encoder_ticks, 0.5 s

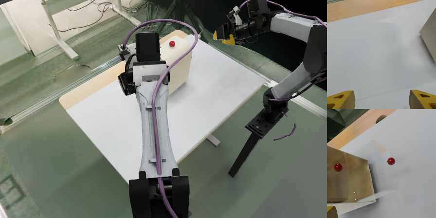R joints -25 74 53 -29 -38 12, 343 -362 187, 73 33 -59, -12 -80 -59, 78. L joints -38 79 88 -57 -16 -17, 312 127 298, 68 -17 -71, -24 -97 0, 43. Camera -109 401 816, 44 -41 -80, -68 -73 0
1761,2886,2656,1723,1619,2186,78,1618,2948,3046,1405,1863,1850,43

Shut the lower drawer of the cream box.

1725,3002,2574,2017,1433,2358,78,1517,3042,3073,1537,1784,1821,43
